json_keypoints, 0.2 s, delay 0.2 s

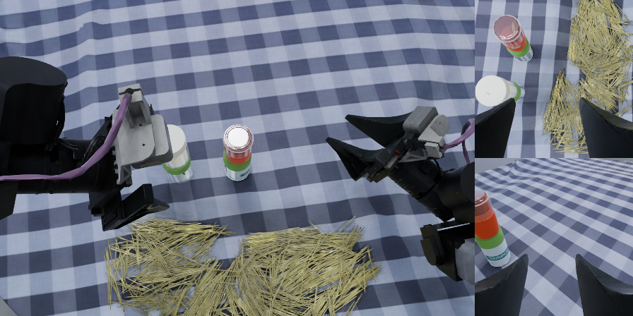R 437 -135 146, 61 79 8, 79 -61 -2, 50. L 305 128 248, 23 -76 -61, -96 -30 0, 67. Camera 155 12 757, 34 3 -94, 7 -100 -1
{"right": {"points": [363.9, -229.6, 136.4, 409.0, -113.6, 147.1, 464.5, -156.0, 145.8]}, "left": {"points": [276.6, 218.9, 321.2, 263.0, 114.9, 248.4, 346.5, 140.7, 248.3]}}

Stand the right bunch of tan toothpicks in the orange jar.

{"right": {"points": [363.9, -229.5, 136.4, 408.9, -113.3, 147.1, 464.7, -156.2, 145.8]}, "left": {"points": [267.4, 225.8, 315.4, 249.5, 122.2, 242.8, 334.0, 145.9, 241.3]}}
